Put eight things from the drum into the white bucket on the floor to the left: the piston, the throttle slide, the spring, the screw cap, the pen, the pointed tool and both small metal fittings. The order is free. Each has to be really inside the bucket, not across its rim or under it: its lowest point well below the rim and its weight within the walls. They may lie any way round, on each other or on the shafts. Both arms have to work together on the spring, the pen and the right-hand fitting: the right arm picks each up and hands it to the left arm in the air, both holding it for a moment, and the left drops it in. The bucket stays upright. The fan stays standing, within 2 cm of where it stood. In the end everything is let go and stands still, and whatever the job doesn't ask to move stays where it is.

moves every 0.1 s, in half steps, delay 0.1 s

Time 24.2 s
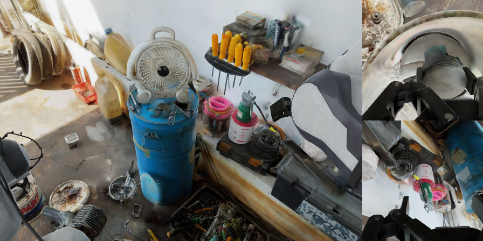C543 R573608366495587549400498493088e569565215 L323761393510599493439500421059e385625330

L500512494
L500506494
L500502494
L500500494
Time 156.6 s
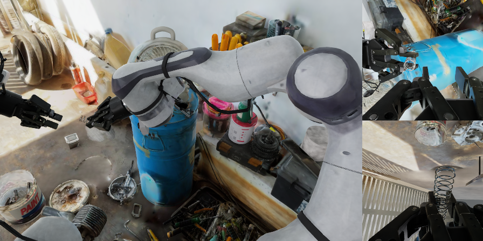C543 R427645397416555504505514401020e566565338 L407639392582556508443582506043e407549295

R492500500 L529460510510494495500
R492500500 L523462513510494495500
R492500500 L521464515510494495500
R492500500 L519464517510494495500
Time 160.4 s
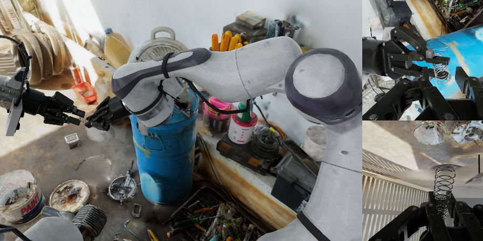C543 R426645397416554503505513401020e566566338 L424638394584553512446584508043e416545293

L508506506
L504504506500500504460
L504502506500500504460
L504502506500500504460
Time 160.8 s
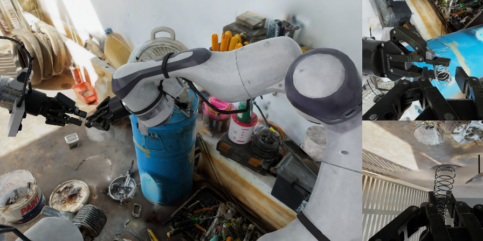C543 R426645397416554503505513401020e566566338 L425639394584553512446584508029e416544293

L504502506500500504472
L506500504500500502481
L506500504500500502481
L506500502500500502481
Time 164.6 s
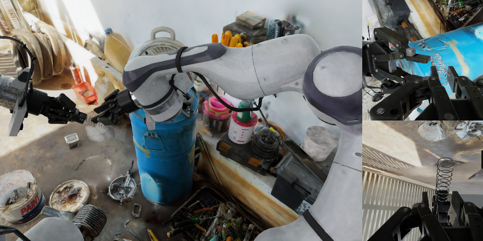C543 R437638401415553506501513401038e574562334 L422640394582555514444583506020e416545293

R590494505489522479500 L423562484497506510490
R583498507487526477500 L419570488495508514490
R577504510487530475500 L415572493493508518490
R556504505491524478500 L436554502495508514490
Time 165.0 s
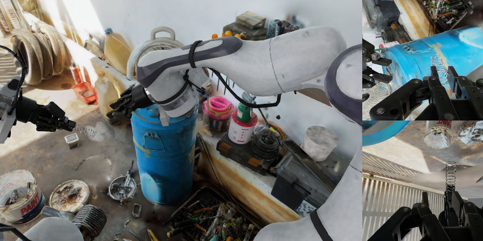C543 R446637404419558512491508401038e576557327 L412647391579561512439579504020e413546293

R554504507491524478500 L436554504491510517490
R557504513489526479500 L430560502489510521490
R565504520487530477500 L420566502485508525490
R555502517491524480500 L438556505487506519490
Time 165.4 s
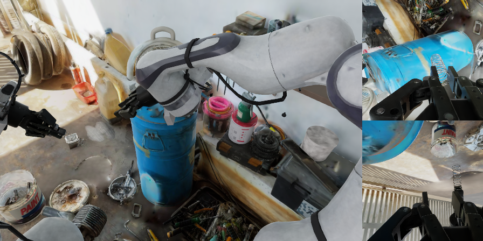C543 R452637406425564518481505402038e573551320 L403654389572569509431572503020e410547295

R557498517491526480494 L436558506487506521490
R557498519491528480494 L432564506485506525490
R561498521489532479495 L420570502482506529490
R563498525489534477500 L416572503480506531490
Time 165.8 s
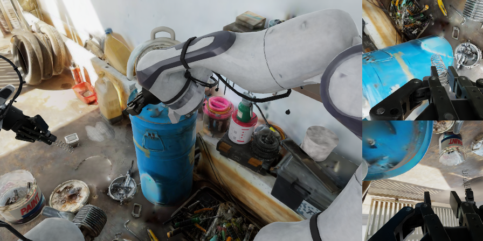C543 R460639409432570523469501405032e568547314 L393661387563577504423563500020e407549297

R563494525489534477500 L412574505480506533490
R559490523491532476500 L416572507482506531490
R559486525491534476500 L416574507480506531490
R562486527489534477500 L414574507480506533490
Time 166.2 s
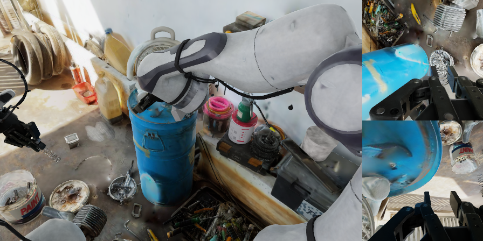C543 R467640413443577528455499411033e562544309 L381669386550587497413550497020e405552300

R559486525489532479500 L418572507480506531490
R560484527491532478495 L416574509482506533490
R560480529491532480495 L414574509482506533490
R558476529491532480495 L414574509482506533490
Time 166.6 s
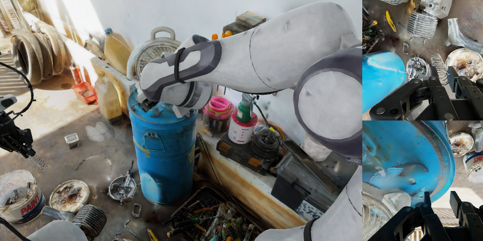C543 R476642417456584531441499419028e560543307 L369676384535593489406534495020e403555304

R558474531489532483500 L414574509482506533490
R560474533489532483500 L410576511480504533490
R562474535489532483500 L408578511480504533490
R564474538491532482500 L407580513482504533490
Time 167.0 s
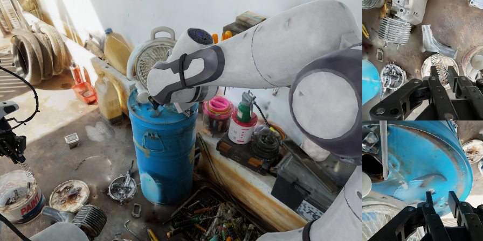C543 R484643421468589532430500429028e559543307 L358684383519596481402518494020e401559309

R566474540491532482500 L407580515482506533490
R566476540491530484500 L405580517482506533490
R548478531493522488500 L427566518485504525490
R538480530496516492500 L429566518487504523490
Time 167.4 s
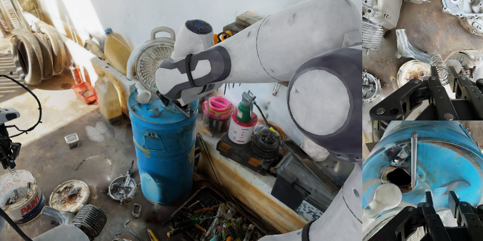C543 R495642426480593531420504440028e559544307 L346692383505597474400504494020e399565314

R534484530496510496500 L423570516487504523490
R536486532498508496500 L411576515485506527490
R528488531498506498500 L429568516487504521490
R515488523 L431576518489504517490
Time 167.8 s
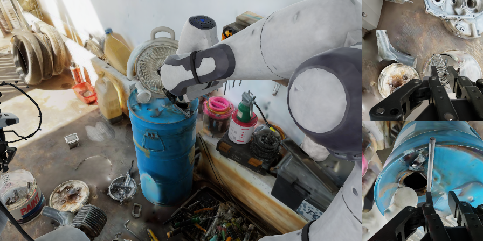C543 R500642428484594531418505443028e560544308 L336698383496595470400495495020e396571319

R503488518 L431582518493504512490
R499486514 L421588516493504510490
R499486514 L435576514492504508490
R499486514 L439586513494506506490
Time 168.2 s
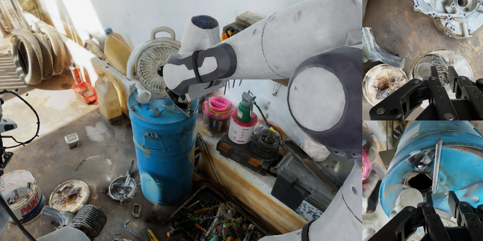C543 R501642429484594531418505444028e560544308 L328706384494595469401491494020e393579323

R499486514 L443594513494508506490
R499486514 L439606513494508504490
R499486514 L449590511494508504490
R497488512 L461600510494508502490
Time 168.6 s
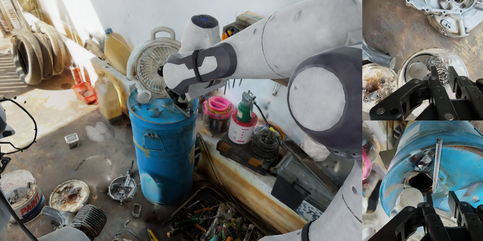C543 R501641429484594531417505444028e560544308 L322715385493595468401490493020e390588326

R497492510 L472608510496510502490
R496498504 L478618509496510502490
L482600507496510502490
L482604505496508502490
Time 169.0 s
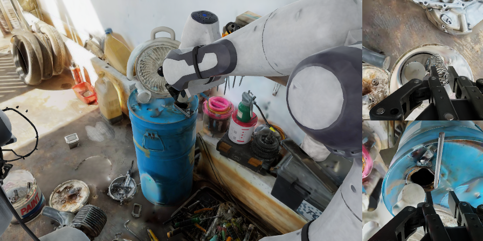C543 R501640430484594531417504444028e560544309 L320727385493595468401491493020e387597328

L484604505496508504490
L486604505496508504490
L488588505494508504490
L490582505494508504490
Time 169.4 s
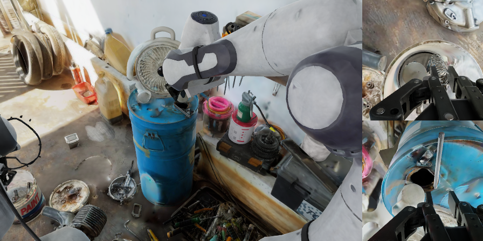C543 R501640430484594531417504444028e560544309 L319737385493595469401491493020e386606329

L490574505494508504490
L490568505494508504490
L492564504494508504490
L492556502494508504490
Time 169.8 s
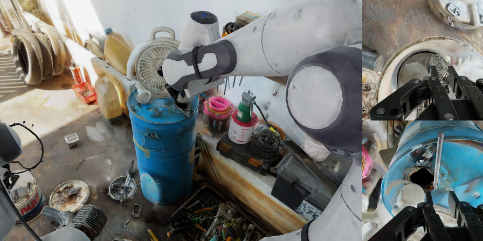C543 R501640430484594531417504444028e560544309 L319743386493595469401491493020e385612330

L494552502494508504490
L494550500494508504490
L496550500494508504490
L496550498494508504490
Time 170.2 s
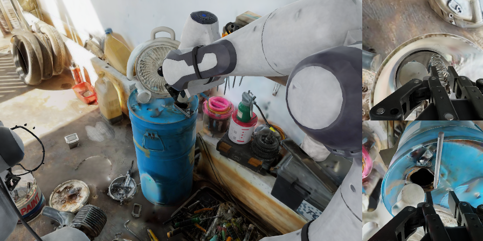C543 R501640430484594531417504444028e560544309 L318747386493595469401490493020e385616330

L498550498494508502490
L498546498494508502490
L498540498496508502490
L498536498494508502490
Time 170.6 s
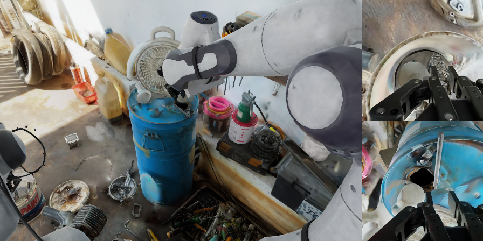C543 R501640430484594531417504444028e560544309 L318749386493595469401490493020e385618330

L498532498494508502490
L498530498494508502490
L500530496494508502490
L502530494494508502490
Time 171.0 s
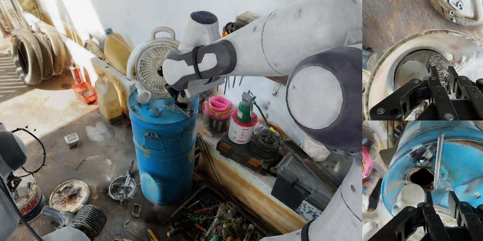C543 R501640430484594531417504444028e560544309 L318749387493595469401490493020e385619330

L502530494494508502490
L502530494494508502490
L502530494494508502490
L502530494494508502490
L500528496494508502490
L498520500496506502490
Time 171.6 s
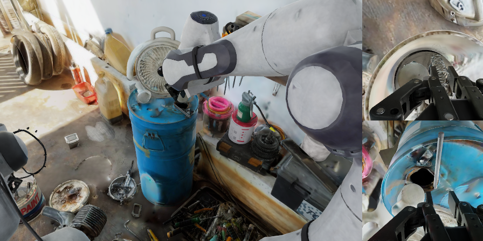C543 R501640430484594531417504444028e560544309 L318752386492594467401490495020e386620331

L496510500
L494502500
L494498498
L494498498
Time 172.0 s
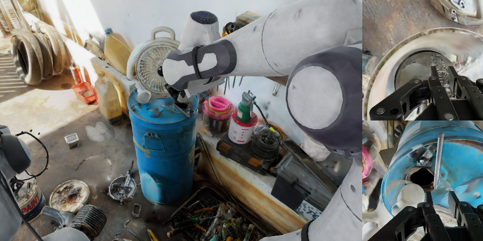C543 R501640430484594531417504444028e560544309 L318753386491594467401489496020e386623331

L496498498
L496498498
hold
hold
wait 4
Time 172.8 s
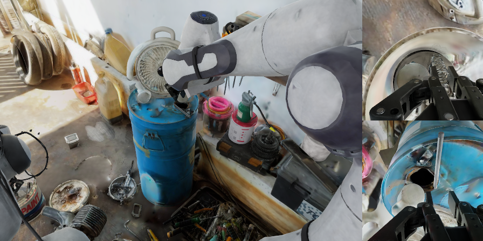C543 R501640430484594531417504444028e560544309 L318753386490594467401489497020e386623331

hold
hold
hold
hold
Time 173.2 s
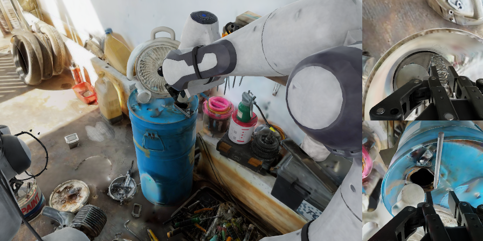C543 R501640430484594531417504444028e560544309 L318753386490594467401489497020e386623331

L502500500500500500516
L502500500500500500516
L502500500500500500516
L502500500500500500511
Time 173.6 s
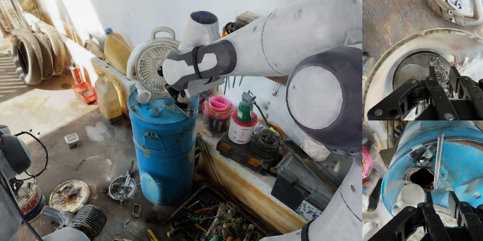C543 R501640430484594531417504444028e560544309 L318753386490594467401489497036e386623331

hold
hold
hold
hold
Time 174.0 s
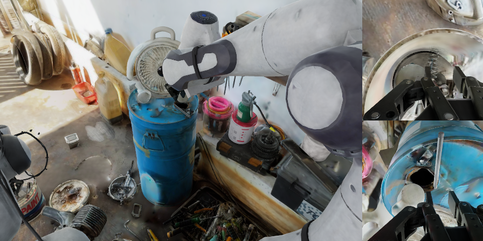C543 R501640430484594531417504444028e560544309 L318753386490594467401489497036e386623331

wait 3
R502520500
R502538498
R502542498
R500552498
R496552502
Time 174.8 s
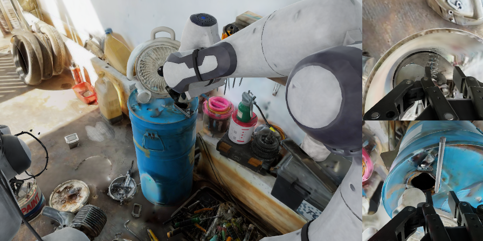C543 R502643430486594530417505444028e560545310 L318753386490594466401489497036e386623331

R494550502
R492542502
R492536502
R492532504
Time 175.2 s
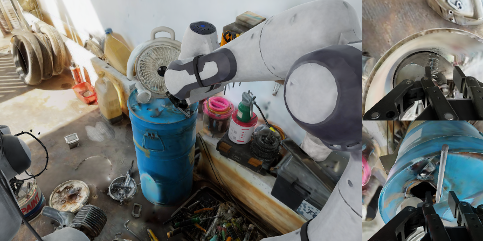C543 R502649429486595529417505444028e561546312 L318753386490594466401489497036e386623331

R494532504
R494528502
R494528502
R492528502
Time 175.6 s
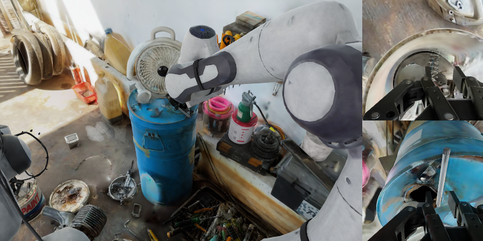C543 R502651430486595529417505444028e561546313 L318753386490594466401489497036e386623331

R492524502
R492522502
R494518502
R494516502
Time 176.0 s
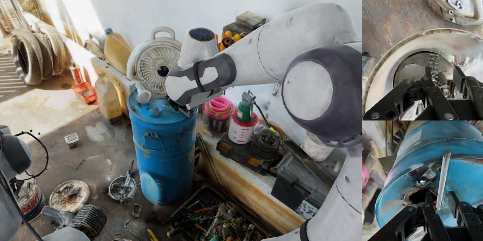C543 R502652430486595529417505444028e561547314 L318753386490594466401489497036e386623331

R494514502
R494514502
R494514502
R494514502
R494514500
R496510500
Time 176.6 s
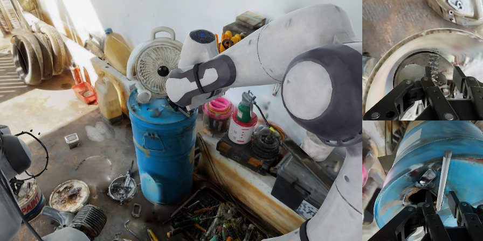C543 R501654430485594530417505444028e561547314 L318753386490594466401489497036e386623331

R498504500
hold
hold
R500500500500500500472
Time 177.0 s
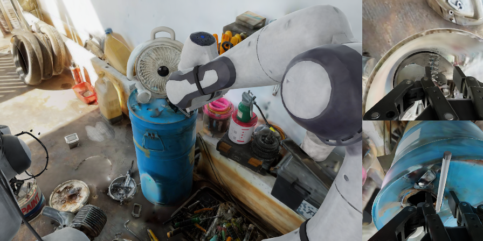C543 R501654430484594531417504444028e561547315 L318753386490594466401489497036e386623331

R500500500500500500472
R500500500500500500474
R502502500500500500491
R502502500500500500494
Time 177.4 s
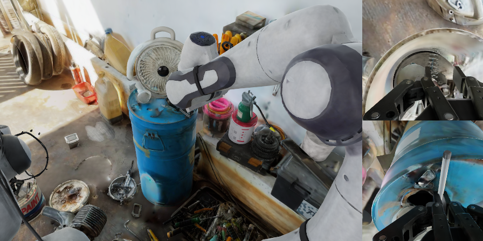C543 R501654430484594531417504444006e561547315 L318753386490594467401489497036e386623331

R502502498500500500494
R502502498500500500494
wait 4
R502486498
R502472498
R492452492
R481430487
R456414470502490504494
R435406456505482510494
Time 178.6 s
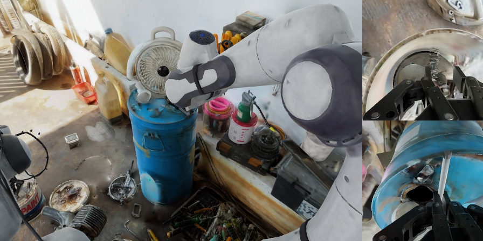C543 R498650430483593532417504444006e560546313 L318753386490594466401489497036e386623331

R450424457502482506494
R478450465500488502494
R505474476498494498494
R513486483
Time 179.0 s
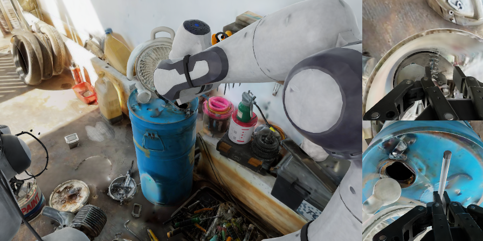C543 R491642427478591534421503439006e559544308 L318753386490594466401489497036e386623331

R513488485
R509486485
R505484486
R505482486
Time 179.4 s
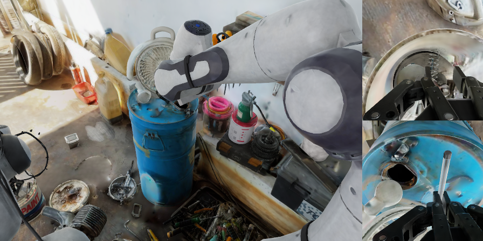C543 R491642427478592533421503439006e559544308 L318753386490594467401489497036e386623331

R505482486
R505482486
R505482486
R505482486
R505484488
R505486490
R504492494
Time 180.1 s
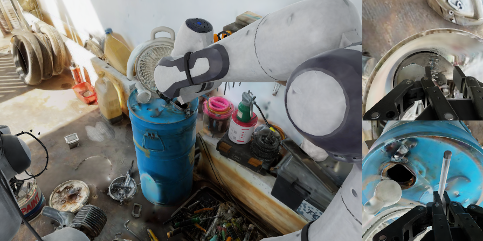C543 R492641425477592532422503438006e559544307 L318753386490594467401489497036e386623331

R502498496
hold
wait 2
R477500487502492504494 L500470500
R455498474507484510494 L500440500
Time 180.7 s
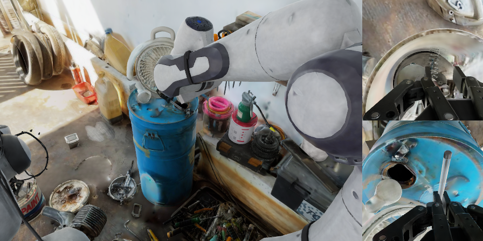C543 R491640425477592532422502437006e558543306 L318753386490594467401489497036e386621331

R440498469509480512494 L500422500
R438496471513478513494 L502404496
R445498475515478513494 L508398492
R447496477515476515494 L511396487
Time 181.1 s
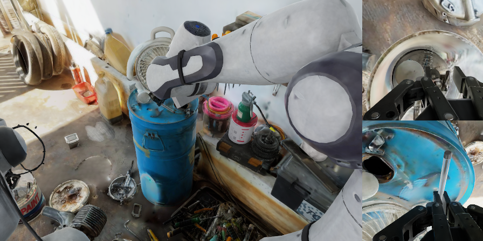C543 R481640419467589531431499428006e558543305 L316741388489594468401487497036e386613331

R465498486513484511494 L513422485
R465496490513484509494 L515422485
R463496490513482511494 L517420487498500494500
R453494487513478513494 L517410487498500494500
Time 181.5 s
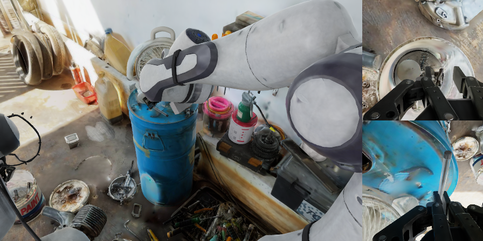C543 R475641416458586531439498421006e557543304 L317729387489594468401487497036e387601330

R464496492511484511494 L515428489498500494500
R462498494511484511494 L530426490501500486500
R458500496511482515494 L544426492505500480500
R450500495513478517494 L556422493509500473500
